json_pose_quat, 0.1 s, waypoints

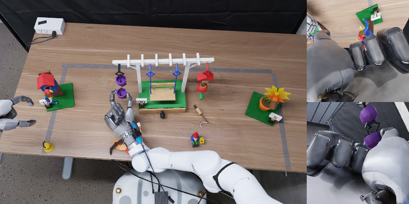R 527 181 159, 73 -14 67, -18 -98 -1, 37, tips -48 -143 236, -46 -189 237, -20 -146 137, 1 -146 132, 19 -154 122. L 369 470 276, 17 -51 -85, 93 37 -4, 58, tips -41 137 235, -40 205 236, -8 146 136, 12 148 130, 31 153 121. Camera 26 25 1133, 43 2 -90, 5 -100 0
{"right": {"position": [0.527, 0.181, 0.159], "rotation": [0.083, 0.402, -0.041, 0.911], "gripper": 0.037, "thumb": [-0.048, -0.143, 0.236], "index": [-0.046, -0.189, 0.237], "middle": [-0.020, -0.146, 0.137], "ring": [0.001, -0.146, 0.132], "little": [0.019, -0.154, 0.122]}, "left": {"position": [0.369, 0.470, 0.276], "rotation": [0.218, 0.536, 0.798, -0.171], "gripper": 0.058, "thumb": [-0.041, 0.137, 0.235], "index": [-0.040, 0.205, 0.236], "middle": [-0.008, 0.146, 0.136], "ring": [0.012, 0.148, 0.130], "little": [0.031, 0.153, 0.121]}}

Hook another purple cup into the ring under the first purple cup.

{"right": {"position": [0.535, 0.180, 0.160], "rotation": [0.083, 0.400, -0.038, 0.912], "gripper": 0.000}, "left": {"position": [0.369, 0.470, 0.277], "rotation": [0.218, 0.537, 0.797, -0.168], "gripper": 0.060, "index": [-0.040, 0.204, 0.236], "ring": [0.012, 0.148, 0.131]}}
